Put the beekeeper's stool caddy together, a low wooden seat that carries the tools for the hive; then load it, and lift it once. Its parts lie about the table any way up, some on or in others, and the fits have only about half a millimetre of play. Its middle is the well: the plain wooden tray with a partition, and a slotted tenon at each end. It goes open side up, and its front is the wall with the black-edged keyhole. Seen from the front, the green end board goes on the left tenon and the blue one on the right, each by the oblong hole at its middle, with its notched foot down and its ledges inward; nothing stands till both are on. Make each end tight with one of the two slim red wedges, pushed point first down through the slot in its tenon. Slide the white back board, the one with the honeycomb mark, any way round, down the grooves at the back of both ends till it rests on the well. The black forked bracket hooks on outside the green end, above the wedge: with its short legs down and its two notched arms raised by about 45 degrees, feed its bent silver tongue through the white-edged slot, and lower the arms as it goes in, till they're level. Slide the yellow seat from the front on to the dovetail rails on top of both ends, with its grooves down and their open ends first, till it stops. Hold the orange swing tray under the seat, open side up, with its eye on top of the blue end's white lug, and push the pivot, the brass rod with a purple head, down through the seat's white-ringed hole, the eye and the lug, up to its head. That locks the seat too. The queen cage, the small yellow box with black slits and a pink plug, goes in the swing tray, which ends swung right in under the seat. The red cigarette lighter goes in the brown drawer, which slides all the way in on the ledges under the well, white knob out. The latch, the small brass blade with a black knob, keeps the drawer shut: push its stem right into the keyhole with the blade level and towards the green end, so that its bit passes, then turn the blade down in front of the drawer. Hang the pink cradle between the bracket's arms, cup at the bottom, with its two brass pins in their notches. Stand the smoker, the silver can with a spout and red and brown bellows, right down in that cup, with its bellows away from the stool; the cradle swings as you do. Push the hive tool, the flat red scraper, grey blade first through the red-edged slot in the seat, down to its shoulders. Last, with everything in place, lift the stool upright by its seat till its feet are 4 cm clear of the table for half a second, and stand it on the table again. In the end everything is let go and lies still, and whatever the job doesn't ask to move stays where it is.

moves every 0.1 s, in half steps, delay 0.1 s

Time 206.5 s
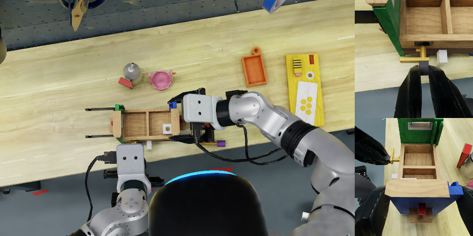C581 R498730287414551496495500600066e564687260 L484744271498574567600499504010e449694217

R539548487489504481490 L502494494504500500491
R537548487489506479490 L504488496506502500491
R537548487489506479490 L504486498508502501491
R537548487489506479490 L504490500
R539548487489504481490 L502496498
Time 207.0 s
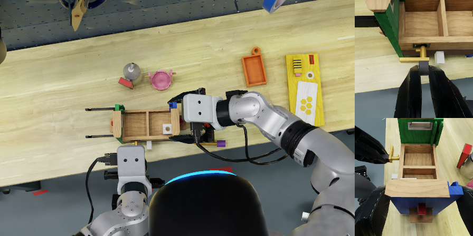C581 R498730287414551496495500600066e564687260 L485742271499572570600499503010e449694216

R539548487489504481490
R539548487489504481490
R537548487489506479490
R537548487489506479490
R537548487489506479490
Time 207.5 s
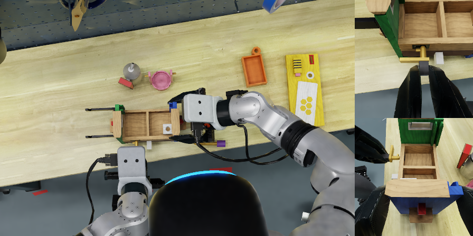C581 R498730287414551496495500600066e564687260 L485742271499571570600499503010e449694216

R539548487489504481490
R539548487489504481490
R539548487489504481490 L500500502498498498491
R537548487489506479490 L500502504
R537548487489506479490 L499502508
